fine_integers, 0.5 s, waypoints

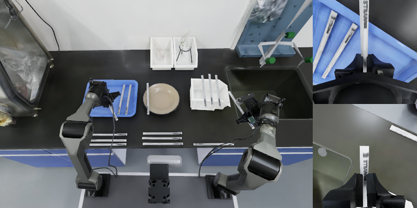R 289 -437 169, 16 -8 -98, -39 91 -13, 5. L 414 284 81, 13 5 -99, -51 86 -3, 5. Camera -82 -7 970, 49 2 -87, 1 -100 -1
28883,-43703,16908,-6201,29343,-1616,451,41363,28371,8128,-8003,28947,160,524

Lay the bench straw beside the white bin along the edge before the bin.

25699,-38686,15998,-9902,28411,-1552,0,38040,28518,7234,-11260,28052,494,0
